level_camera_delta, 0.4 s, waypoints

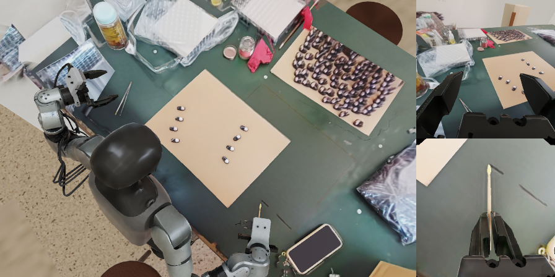R 159 1084 28, 13 82 56, 98 -4 -17, 4. L -284 886 429, 87 26 42, 45 -4 -89, 82. Camera 1113, 0 96 29, 100 0 0

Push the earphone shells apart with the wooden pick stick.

R499512496500506505496 L500500500500500500501
